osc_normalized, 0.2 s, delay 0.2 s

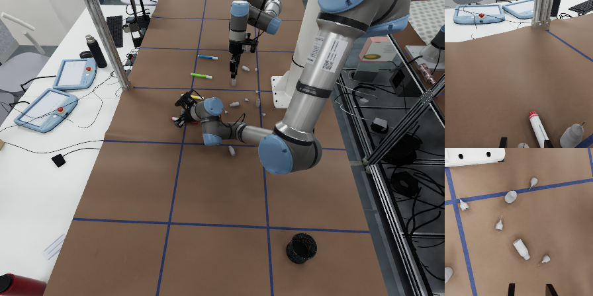R 358 77 181, 5 25 -97, 23 94 25, 40. L 630 280 58, 62 -37 -70, -51 -86 0, 47. Camera 383 1114 1006, 2 -57 -82, -100 -3 0

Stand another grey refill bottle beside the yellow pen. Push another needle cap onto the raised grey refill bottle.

[-0.002, -0.005, -0.003, -0.046, 0.013, -0.070, 0.09, -0.005, -0.003, 0.021, 0.000, 0.000, 0.000, -0.07]
